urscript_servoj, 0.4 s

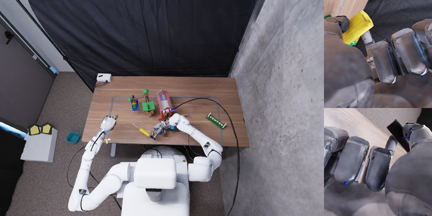R joints -29 -37 -51 -110 7 -37 57, 317 67 94, -83 39 -40, -52 -27 81, 14, tips -53 -151 231, -51 -173 231, -28 -145 135, -6 -146 132, 13 -153 122. L joints 108 44 -36 -123 67 -17 18, 431 361 224, 66 12 -74, 74 -19 64, 21, tips -68 152 215, -69 183 217, -37 152 123, -16 154 122, 3 162 113. Camera -103 -32 1455, 46 2 -89, 1 -100 -2
servoj([-0.5055, -0.6396, -0.8882, -1.9159, 0.1166, -0.6476, 0.9899]) # right
rq_move(219) # right
set_thumb([-0.053, -0.151, 0.231]) # right
set_index([-0.051, -0.173, 0.231]) # right
set_middle([-0.028, -0.145, 0.135]) # right
set_ring([-0.006, -0.146, 0.132]) # right
set_little([0.013, -0.153, 0.122]) # right
servoj([1.8928, 0.7683, -0.6368, -2.1467, 1.1758, -0.2895, 0.3221]) # left
rq_move(199) # left
set_thumb([-0.068, 0.152, 0.215]) # left
set_index([-0.069, 0.183, 0.217]) # left
set_middle([-0.037, 0.152, 0.123]) # left
set_ring([-0.016, 0.154, 0.122]) # left
set_little([0.003, 0.162, 0.113]) # left

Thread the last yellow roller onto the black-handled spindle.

rq_move(255) # right
servoj([1.9479, 0.7980, -0.7025, -2.2037, 1.2579, -0.3582, 0.4407]) # left
rq_move(255) # left
set_thumb([-0.068, 0.152, 0.216]) # left
set_index([-0.068, 0.183, 0.217]) # left
set_ring([-0.016, 0.154, 0.121]) # left
